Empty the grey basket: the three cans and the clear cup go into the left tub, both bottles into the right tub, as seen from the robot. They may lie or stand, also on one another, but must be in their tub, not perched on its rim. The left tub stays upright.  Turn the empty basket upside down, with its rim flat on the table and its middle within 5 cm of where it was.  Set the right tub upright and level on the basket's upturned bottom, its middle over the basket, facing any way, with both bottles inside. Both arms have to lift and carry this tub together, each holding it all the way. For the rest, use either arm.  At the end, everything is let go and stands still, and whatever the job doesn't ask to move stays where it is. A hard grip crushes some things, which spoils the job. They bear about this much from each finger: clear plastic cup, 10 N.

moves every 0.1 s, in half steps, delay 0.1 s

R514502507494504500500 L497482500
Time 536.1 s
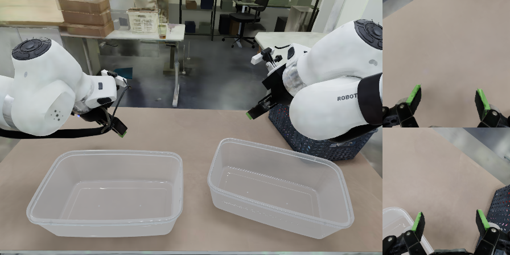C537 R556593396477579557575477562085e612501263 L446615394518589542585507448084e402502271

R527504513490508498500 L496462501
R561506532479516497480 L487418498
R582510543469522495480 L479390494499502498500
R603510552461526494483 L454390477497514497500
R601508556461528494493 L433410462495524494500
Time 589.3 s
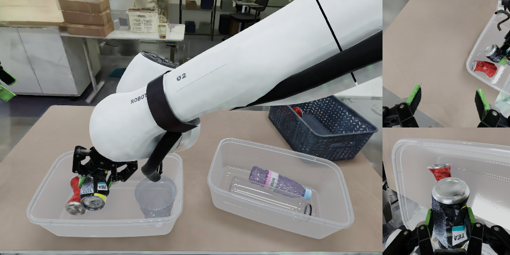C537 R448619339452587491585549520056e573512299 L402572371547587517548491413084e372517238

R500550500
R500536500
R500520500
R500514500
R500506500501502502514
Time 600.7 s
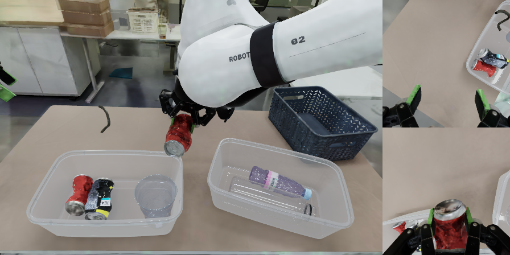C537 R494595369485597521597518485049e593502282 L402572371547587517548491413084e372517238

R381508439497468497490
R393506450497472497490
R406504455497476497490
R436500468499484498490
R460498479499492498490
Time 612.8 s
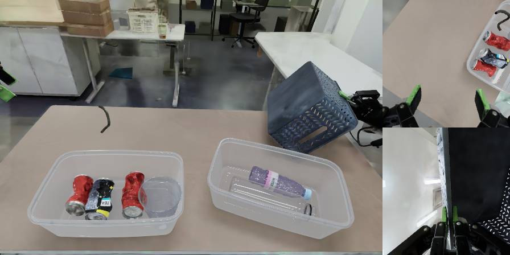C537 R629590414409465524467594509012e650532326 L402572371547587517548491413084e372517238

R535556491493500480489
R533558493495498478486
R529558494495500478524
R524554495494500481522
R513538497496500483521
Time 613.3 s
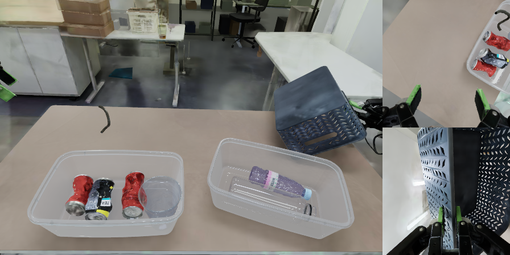C537 R639599412405480525481598505024e652534326 L402572371547587517548491413083e372517238

R504528499495498485519
R503516500497498490535
R509510498498500491526
R515516495497500490517
R513520494497500490508
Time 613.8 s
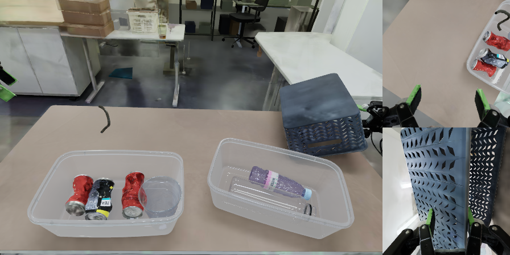C537 R641604412404489526489599503061e652534326 L402572371547587517548491413084e372517238

R507526496498500489524
R506526498498498489524
R502526499497498490521
R503526500497500490512
R504532499498500491500
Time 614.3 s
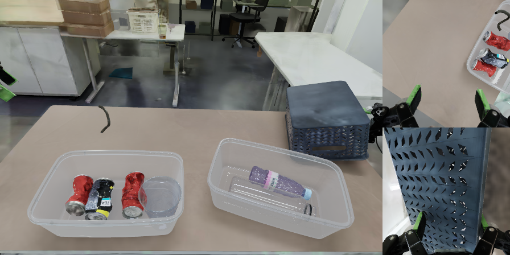C537 R643611411403500526500600500084e652534326 L402572371547587517548491413083e372517238

R503536497498500491500
R500532497498498491500
R500528500497498490500
R496516501495498488500
R494512502497500487500
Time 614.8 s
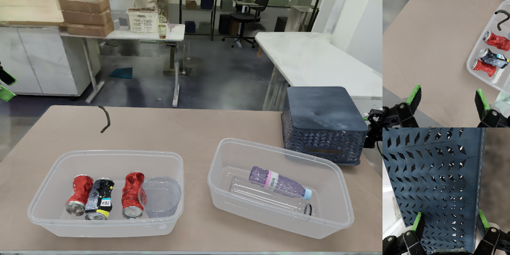C537 R643618411404509525509600498084e650533327 L402572371547587517548491413084e372517238

R492506499495500485500
R493506498495500485500
R493506498497500490500
R494506500498500491500
R497504500
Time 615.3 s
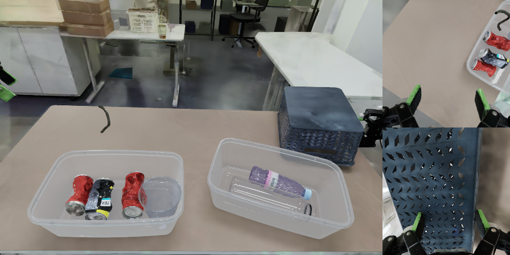C537 R642620411405518525518598495084e648530326 L402572371547587517548491413084e372517238

hold
hold
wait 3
R506496498
R515490495
R533476490 L516504497497496500500
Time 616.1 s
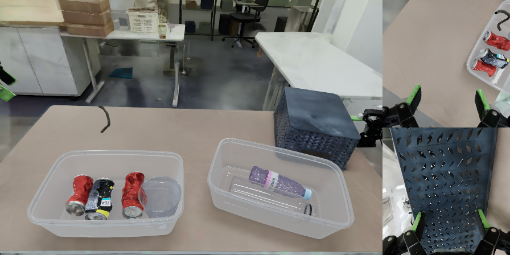C537 R643619411405520525519598495084e647529325 L402572371547587517548491413084e373517237

R546464486 L532508494496494498500
R551444485499500496500 L572520488493488498500
R545432488497500490500 L595528484492484497500
R530406492492498475500 L616534479490482498460
R523390490490498467500 L618534480490480498460
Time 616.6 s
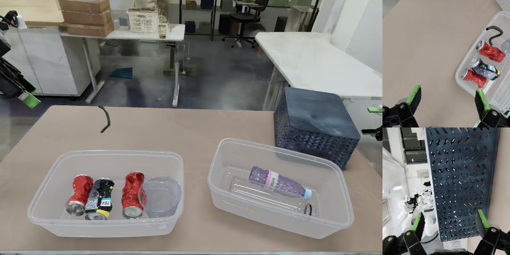C537 R655601408408531524530595492084e643522317 L423578367547587516558483421076e375516238

R501400480487500461500 L621532481487480498463
R486424465486500462500 L622532482489480496472
R455476441483498462460 L620532483489480496482
R437500427480496459460 L619534482489478496490
R419522412478498456463 L621534481487480498500
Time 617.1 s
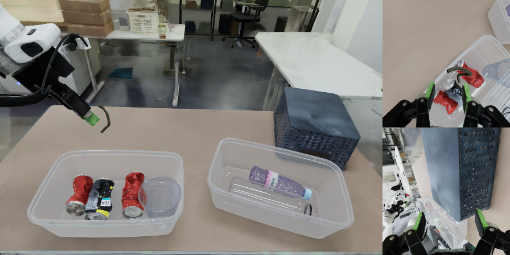C537 R649589397423562515559579481072e628508300 L451585362547587514570473434044e380512242

R415526407478498456473 L622532482487480498500
R412530404478498456482 L623532484489480496500
R415532407476498457492 L620532483489480496500
R416530406478498456500 L622532482489480496500
R418528405478496456500 L622532482487480498500
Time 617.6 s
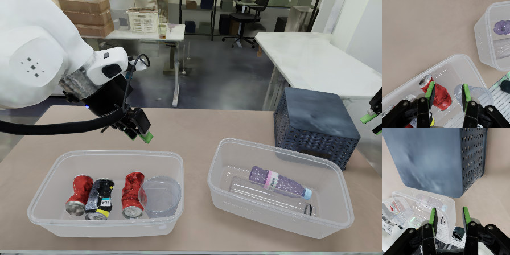C537 R626595373452588497584545470044e609501272 L482594357547588513580465451044e389506253

R418526407478498456500 L623530484489480496500
R418526407476498457500 L620532483489480496500
R428524419480498462500 L609526485489482496500
R439520429483498468500 L592524487490486498500
R461512455490498479500 L559512494494490500500
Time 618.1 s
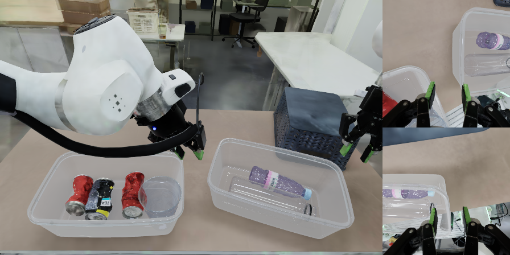C537 R606601351486597478595506468044e597504252 L511602352547588511585458468044e403502267

R475508471494500487500 L537510497497494500500
R494502490498502494500 L513504500
R499500496 L504500502
hold
hold
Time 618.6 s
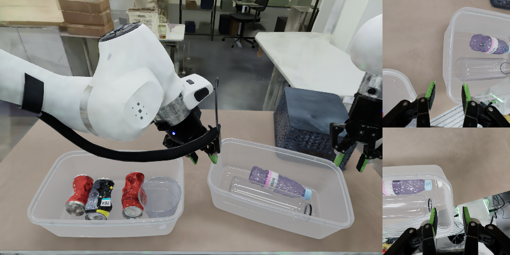C537 R603602347492597476595500468044e595506248 L516603351547588511586458471044e410502273

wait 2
R499520493 L510518502
R498542489 L521536506
R495562485 L530554511
R492562488 L533556511
R493544492 L525538505
R496530495 L518526503
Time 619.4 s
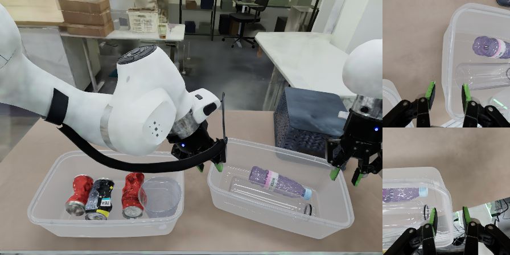C537 R603614344492597475595499468044e595506248 L522614353546588511586458471044e415502279

R496518498 L510512502
R496514498 L508512503
R497508500500500500460 L506506500502500499460
R497504500500500500460 L504502499502500499460
R498502501500500500460 L502500499500500500460
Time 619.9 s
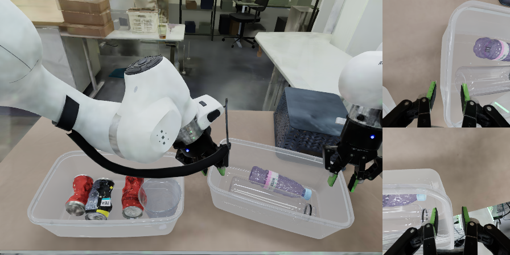C537 R603616343492597475595499468032e596506249 L523616353547588512586458471031e417503282

R498502501501500502468 L500502500499500498469
R498502501501500502478 L500502500499500498477
R496502501501500502488 L502500499500502500486
R494502500500500500491 L503500497500502500486
R494502500500500500491 L503500497500500500486
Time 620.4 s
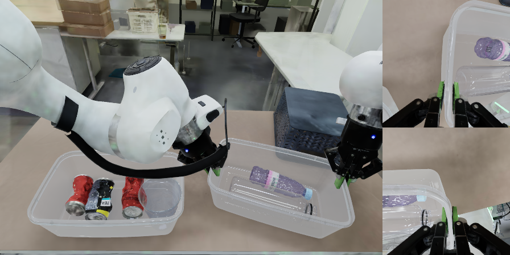C537 R603616343492597475595500468010e596506249 L523616354547588511586458471013e417503282

R494502500500500500491 L503500497
R494502500 L503500497
R494502500 L503500497
R496502501 L504500499
R496502501 L506500498
R496502501 L506500498
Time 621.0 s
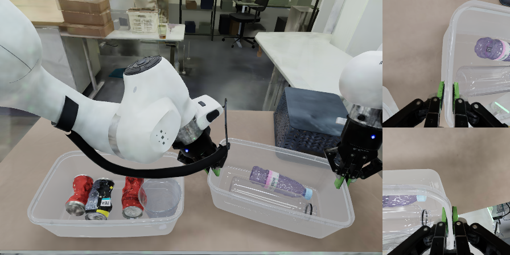C537 R603616343492597475595500468010e595506249 L523616354547588511586458471013e417503282

R496502501 L506500498
R496490501 L506486498
R497476503 L506472498
R510448521500498500491 L518444511
R523428539501496502491 L529422525500496500490
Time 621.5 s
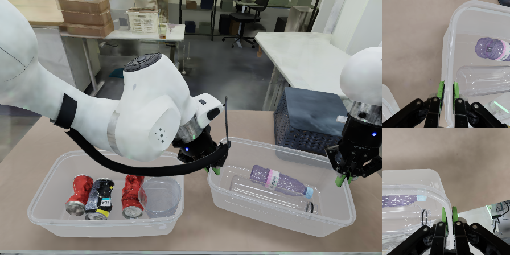C537 R603612344493597475595499469010e596505250 L523612354546588512586458472013e416503281

R533420553501494502491 L540414534499494498490
R534424555498494501491 L540416534500494500490
R534424555497494500491 L541418536500494497490
R537424555498494501491 L544416536502494499490
R537426555500494500491 L545418537502494499490
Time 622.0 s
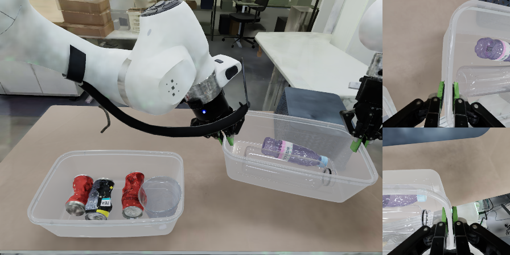C537 R612591358494597475597500475010e599503259 L531592363546588514588458477013e416503282

R537428555500494500491 L545418537500494500490
R541438563497492500491 L551432543499494498490
R544450573498492501491 L555444548499492498490
R553472586498490501491 L565466557502490499490
R559482589500490500491 L568476560502490499490
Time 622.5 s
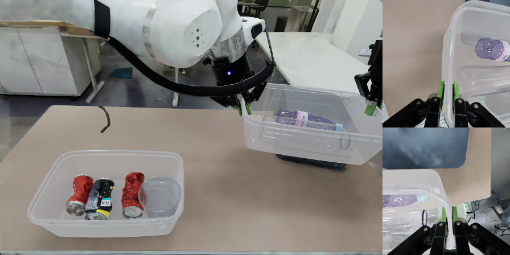C537 R624577375495597475598500482010e605501276 L543577374544588518589458484013e423506291

R562492597499490498491 L573486564502490499490
R564498598497488500491 L576490567502490499490
R565500603498488501491 L577492568502488499490
R565500600498488501491 L578490570502488499490
R563496601500488500491 L577490571502488499490
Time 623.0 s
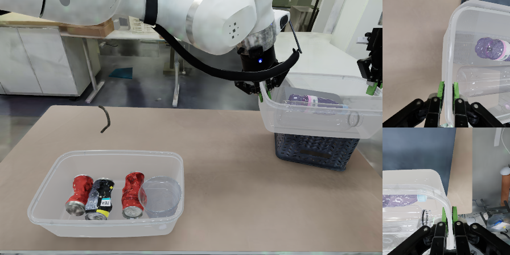C537 R642577403499597475600500494010e616507305 L561577392542588523591459495013e439519308

R562496600499488498491 L577490568500488497490
R562498600497490500491 L577492571500488497490
R562498600498490501491 L573490566502490499490
R538498560498494501491 L551488543502494499490
R524506534499496498491 L535500525502496499490
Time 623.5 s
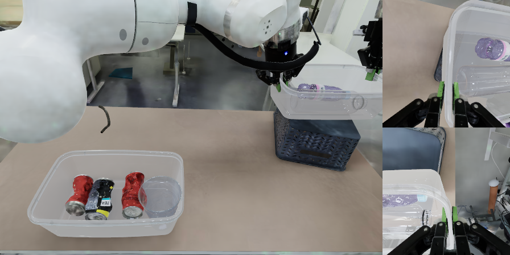C537 R655578424500597474600501503010e624519326 L576578406539588526591459503013e454537318

R518516527500496500491 L527510522
R512530524 L523522520
R508538509 L516530510
R499522496 L506514500
R495510494 L503502497
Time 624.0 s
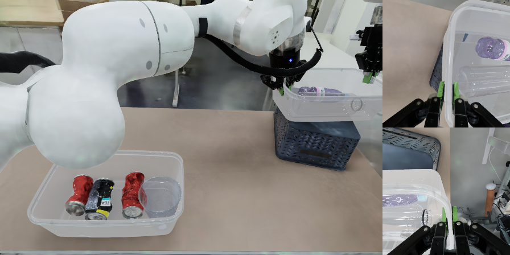C537 R657583428501597474600500505010e626526332 L579584409539588527591459504013e460547321

R497512497 L506502500
R499508498 L507500502
R499508498 L506502500
R499508498 L506502500
R499508498 L506502500
R499508498 L506502500
